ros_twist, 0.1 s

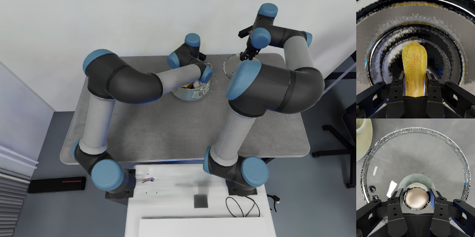R 599 -381 219, 0 0 -100, 52 -86 0, 43. L 596 -72 81, 0 0 -100, -64 -77 0, 31. Camera -177 9 998, 48 0 -88, -2 -100 -1

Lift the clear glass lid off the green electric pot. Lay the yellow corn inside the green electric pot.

right_twist: {linear: {x: 0.000, y: 0.000, z: 0.000}, angular: {x: 0.00, y: 0.00, z: 0.00}}
right_gripper: {position: 0.003}
left_twist: {linear: {x: 0.000, y: 0.000, z: 0.000}, angular: {x: 0.00, y: 0.00, z: 0.00}}
left_gripper: {position: 0.007}
